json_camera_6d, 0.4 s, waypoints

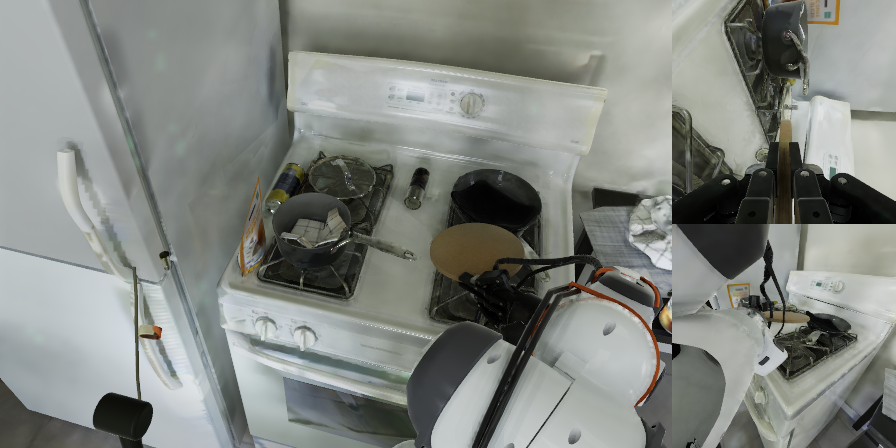R 245 108 1027, -64 -38 67, -15 -80 -58, 11. Camera 970, 0 -69 -73
{"arm": {"position": [0.245, 0.108, 1.027], "rotation": [-0.758, 0.468, -0.454, -0.146, -0.800, -0.582], "gripper": 0.011}}

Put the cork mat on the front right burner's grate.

{"arm": {"position": [0.246, 0.145, 1.062], "rotation": [-0.741, 0.488, -0.462, -0.139, -0.784, -0.605], "gripper": 0.000}}
